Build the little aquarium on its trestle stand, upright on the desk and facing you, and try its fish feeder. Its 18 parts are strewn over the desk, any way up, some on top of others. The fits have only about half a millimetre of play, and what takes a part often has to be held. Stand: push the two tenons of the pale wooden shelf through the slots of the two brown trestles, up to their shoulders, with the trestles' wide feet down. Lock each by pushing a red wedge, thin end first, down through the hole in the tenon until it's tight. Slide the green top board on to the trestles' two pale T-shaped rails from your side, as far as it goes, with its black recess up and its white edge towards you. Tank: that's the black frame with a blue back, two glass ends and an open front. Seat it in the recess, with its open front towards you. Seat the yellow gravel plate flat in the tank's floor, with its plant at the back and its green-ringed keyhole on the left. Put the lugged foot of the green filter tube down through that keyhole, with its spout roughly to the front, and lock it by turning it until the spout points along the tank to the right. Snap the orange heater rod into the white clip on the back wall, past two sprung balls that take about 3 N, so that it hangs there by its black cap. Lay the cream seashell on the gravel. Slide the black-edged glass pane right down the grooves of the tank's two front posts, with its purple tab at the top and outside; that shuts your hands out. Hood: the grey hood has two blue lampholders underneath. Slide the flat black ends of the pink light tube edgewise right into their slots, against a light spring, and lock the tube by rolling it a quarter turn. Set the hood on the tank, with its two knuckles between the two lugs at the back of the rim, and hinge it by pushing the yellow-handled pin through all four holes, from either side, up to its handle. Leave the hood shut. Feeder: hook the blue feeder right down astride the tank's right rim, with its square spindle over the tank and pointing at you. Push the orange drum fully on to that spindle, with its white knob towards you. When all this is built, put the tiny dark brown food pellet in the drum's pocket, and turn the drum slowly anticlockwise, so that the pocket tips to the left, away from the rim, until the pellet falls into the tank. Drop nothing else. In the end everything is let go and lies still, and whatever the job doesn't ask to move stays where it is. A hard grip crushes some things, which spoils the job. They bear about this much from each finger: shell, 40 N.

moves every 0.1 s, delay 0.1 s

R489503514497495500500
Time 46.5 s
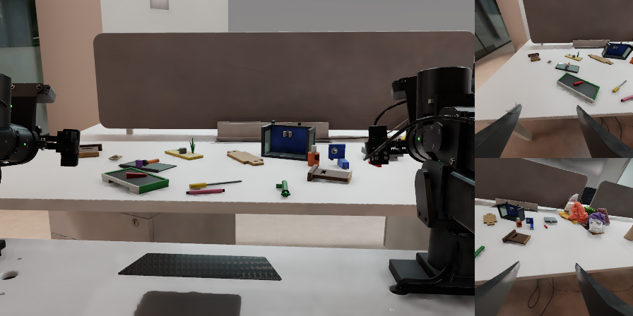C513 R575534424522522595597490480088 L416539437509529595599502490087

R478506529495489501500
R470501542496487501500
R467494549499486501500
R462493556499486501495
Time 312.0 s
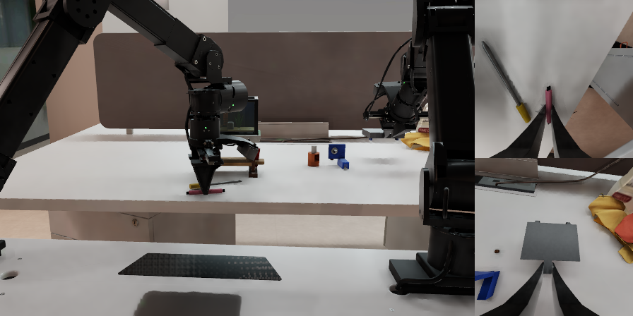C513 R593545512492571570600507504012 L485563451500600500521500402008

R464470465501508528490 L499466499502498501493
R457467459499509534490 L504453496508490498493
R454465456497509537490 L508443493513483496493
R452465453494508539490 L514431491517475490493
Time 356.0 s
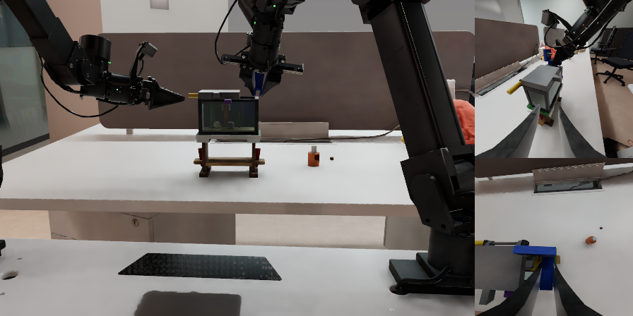C513 R511517489493576564599513495016 L470519478593518532532502405029

R501507500498499488490
R502507501498498489490
R502505503499499493490
R501505503499499496490
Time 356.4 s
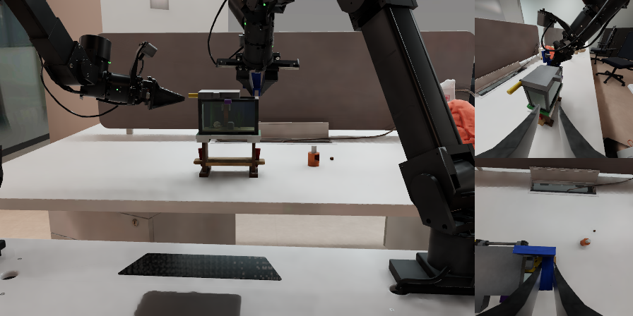C513 R511518490501577564600502496016 L470519478593518532532502405029

R500505501502499498490
R500505500506499499490
R500505500507500499490
R500506500507500499490
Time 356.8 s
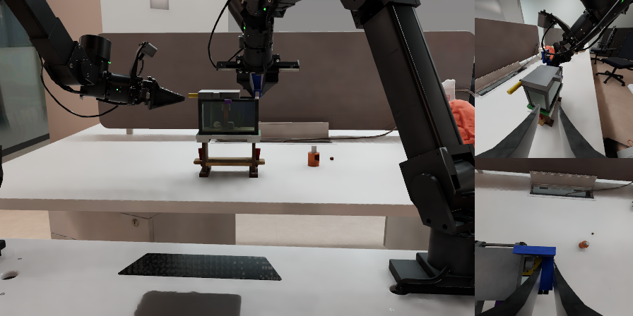C513 R511518490502574568600501496016 L470519478593518532532502405029

R500507499504500499490
R499508498
R499510497
R499511497
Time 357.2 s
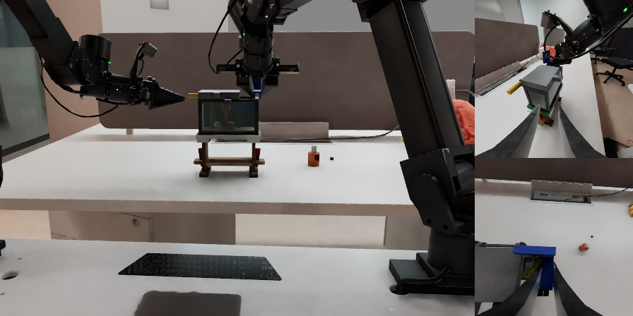C513 R511518490502569573600502495016 L470519478593518532532502405029

R499512498
R499513498497499498490
R499513497497498498490
R499513497497498499490
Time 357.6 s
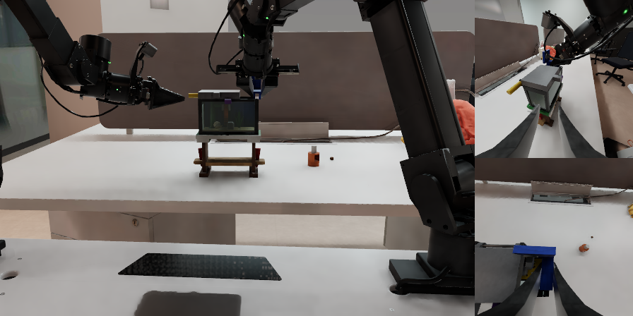C513 R511519490503568574600501495016 L470519478593518532532502405029

R499513496496498499490
R498513496496498499490
R498513496496498499490
R498513496496498499490
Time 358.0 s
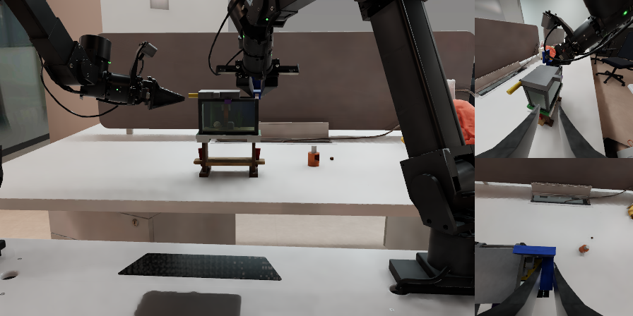C513 R511519490503567574600501495016 L470519478593518532532502405029

R498512495496498499490
R499512495496499499490
R499511495496499499490
R500511496496499499490
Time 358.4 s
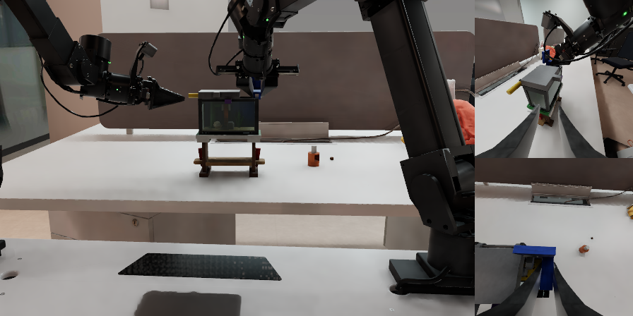C513 R511519490503567574600501495016 L470519478593518532532502405029

R500511496496499499490
R500511496496499499490
R499511496496499499490
R499511496496499499490
R500511496496499499490
R500511496496499499490
R499510496496499499490
R499510496496499499490
R499510496496499499490
R500506497497498499490
R500501499499498498490
R499499499501498498490
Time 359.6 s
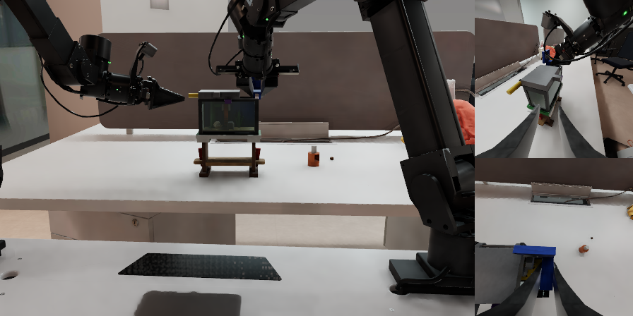C513 R511519490503567574600500496016 L470519478593518532532502405029

R499497499503499499490
R500498498504500499490
R501498498504500499490
R501498497503500499490
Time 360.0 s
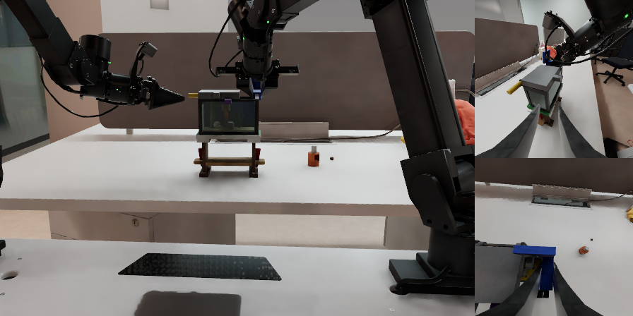C513 R511519490502565576600500497016 L470519478593518532532502405029

R501498496
R501498497
R501498498
R501498498
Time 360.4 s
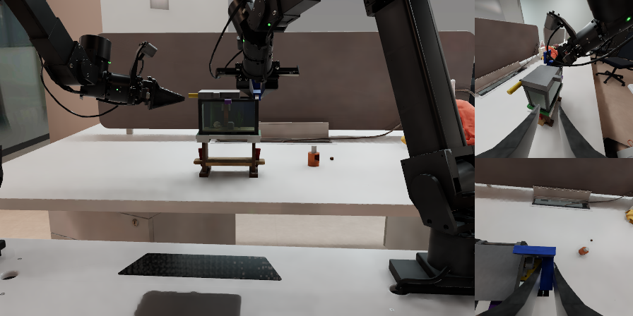C513 R511519489502563577600500497016 L470519478593518532532502405029

R501498498
R501498498
R501498499
hold
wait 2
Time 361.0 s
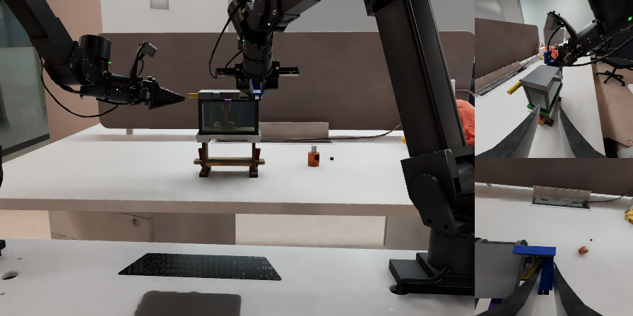C513 R511520488502565576600499498016 L470519478593518532532502405029

R500495503
R500494504
R501495504
R501495503
R500495503
R500495503
R500495503
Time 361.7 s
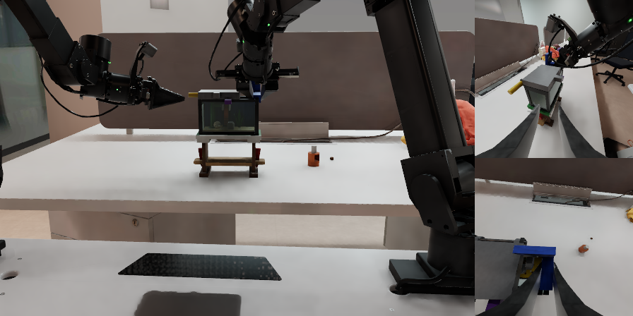C513 R511520488502565576600499498016 L470519478593518532532502405029

R500496502
R500496502
R500496501
R499498500
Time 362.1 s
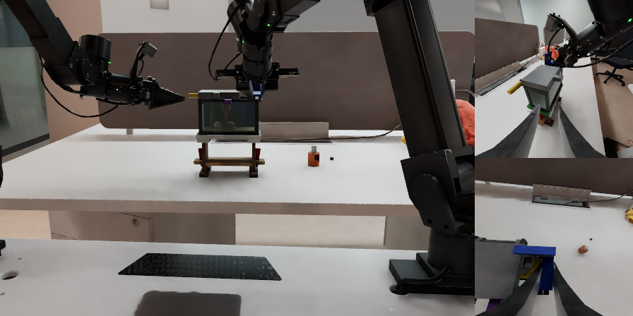C513 R511519489503564577600499497016 L470519478593518532532502405029

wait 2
R500500500498500501490
R500501500495500501490
R499505499493500501490
R500513496491499500490
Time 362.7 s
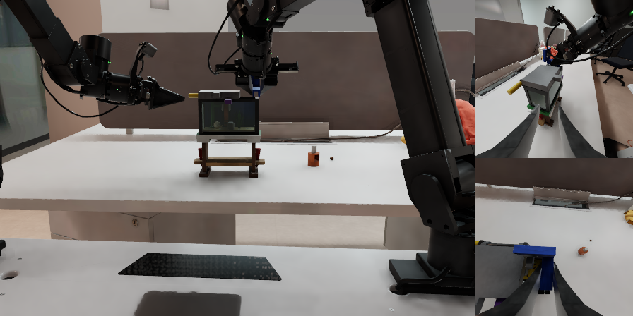C513 R511517490502565576600500497016 L470519478593518532532502405029

R500514496493499500490
R499512497495499500490
R499511497497500500490
R499512497497500500490
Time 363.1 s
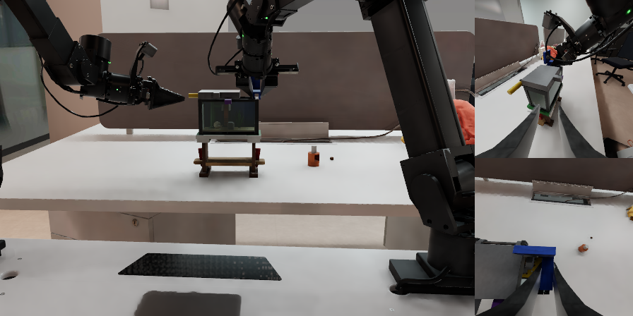C513 R511518489503568574600499497016 L470519478593518532532502405029

R499513497497499500490
R499514497496499500490
R499514496496499500490
R498514495495499500490
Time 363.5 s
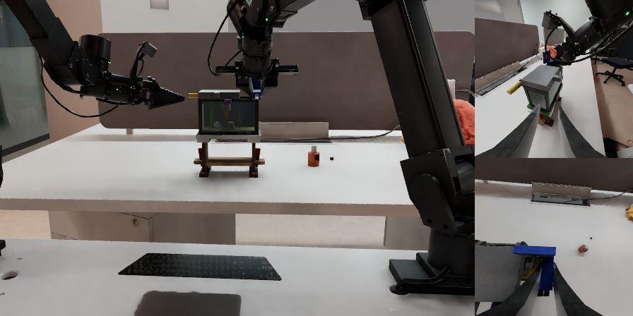C513 R511519490503567574600500496016 L470519478593518532532502405029

R498514495495498500490
R499514495495498500490
R498514495495498500490
R498513495495498500490
R499512495495498500490
R499512495496498500490
R499511495496499499490
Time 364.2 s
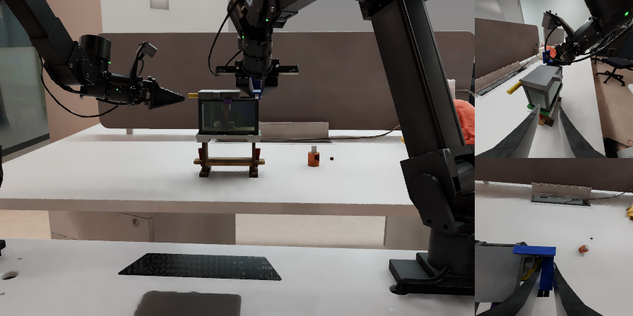C513 R511519490503566575600500496016 L470519478593518532532502405029

R499511495496499499490
R499511495495499499490
R500511495495499499490
R499511495496499499490
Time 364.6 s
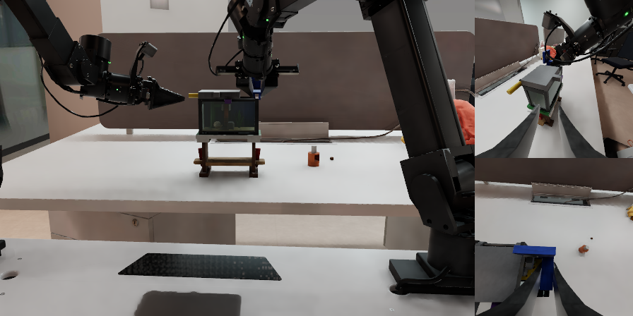C513 R511519490503567574600500496016 L470519478593518532532502405029

R499511495496499499490
R499511495496499499490
R500511495496499499490
R500511495496499499490
R500511495496499499490
R500506495497499499490
R499502495498499499490
R500501495499499499490
R501500496500499499490
R500500496
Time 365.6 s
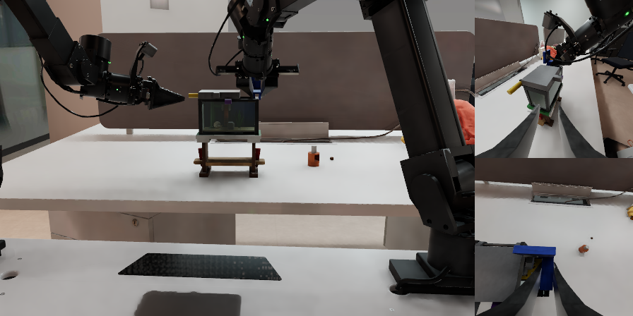C513 R511519490502566575600501496016 L470519478593518532532502405029

R500500497
R501500497
R501501497498500498490
R500503497497500498490
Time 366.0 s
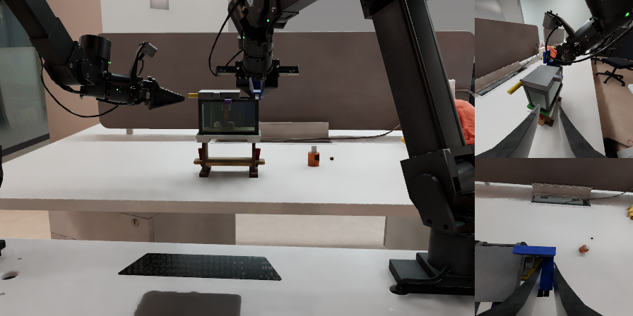C513 R511519490502566575600501496016 L470519478593518532532502405029

R501504498495500498490
R501505499495500499490
R501507499495500500490
R499508499496499500490
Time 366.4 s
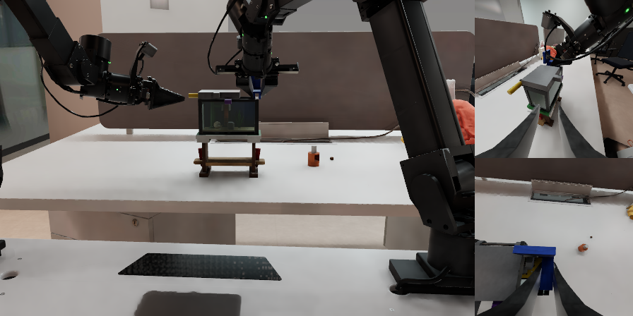C513 R511518490503569572600500496016 L470519478593518532532502405029

R499510498496499500490
R499510498497499500490
R499510498497499500490
R498510498497499500490
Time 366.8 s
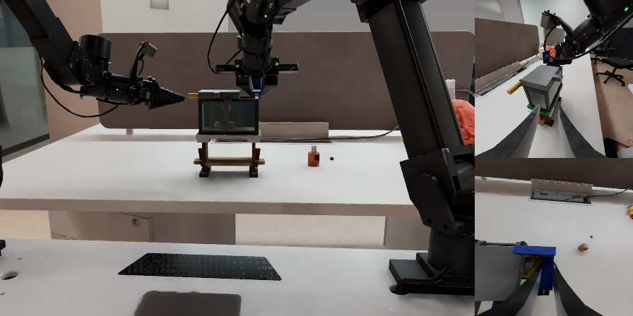C513 R511518490503569572600500496016 L470519478593518532532502405029

R498510497496499500490
R499510497496499500490
R499510497497499500490
R499510497497499500490
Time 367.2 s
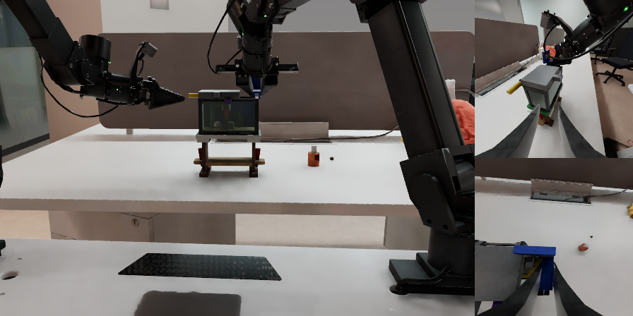C513 R511518490503569572600500496016 L470519478593518532532502405029

R499510497496499500490
R499510497496499499490
R499510497497499499490
R499510497497499500490
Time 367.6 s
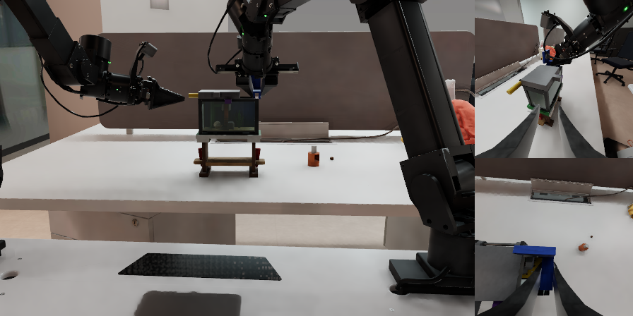C513 R511518490503569572600500496016 L470519478593518532532502405029

R499510497497499500490
R499510497496499499490
R499510497496499499490
R499510497496499499490
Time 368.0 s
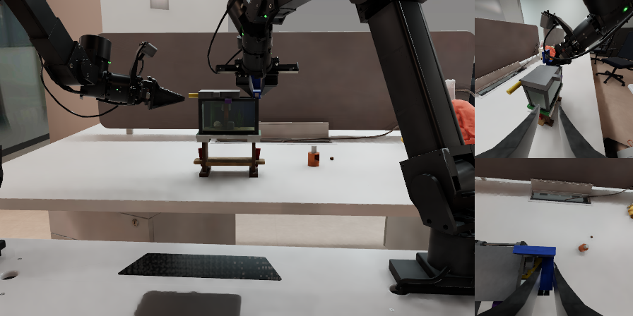C513 R511518490503569572600500496016 L470519478593518532532502405029

R499510497497499500490
R499510497497499500490
R499507495499499499490
R499504493502499499490
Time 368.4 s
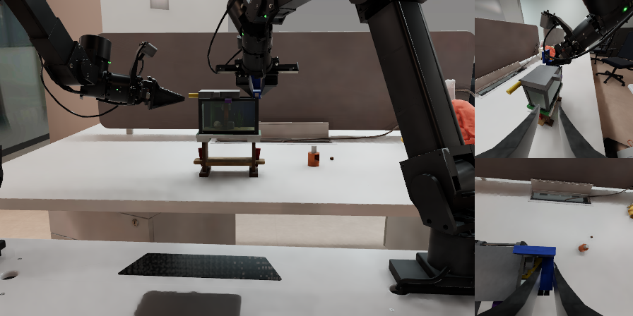C513 R511518490503569572600500496016 L470519478593518532532502405029

R501502495
R501499497502499499490
R501499497
R500498497502500498490
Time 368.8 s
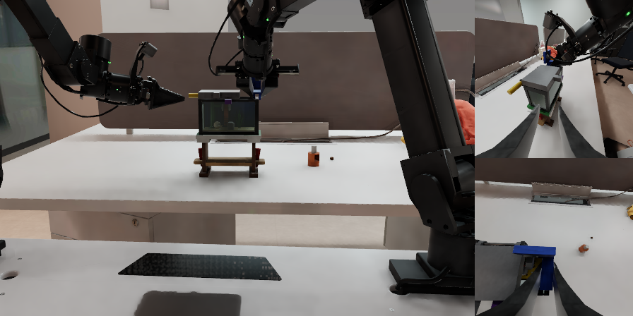C513 R511519489502566575600501496016 L470519478593518532532502405029

R500498497
R501498497
R501498498
R501495500
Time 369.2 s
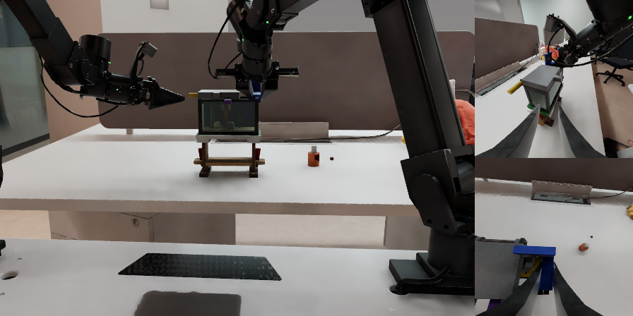C513 R511521487503568573600499497016 L470519478593518532532502405029

R500490503504501500490
R500491503504501500490
R501492503503501500490
R501493503503500501490
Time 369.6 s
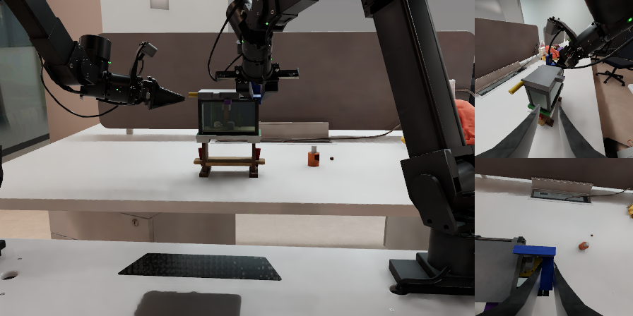C513 R511521487503568573600499497016 L470519478593518532532502405029

R501493503503500501490
R500493503
R500493502
R500493502
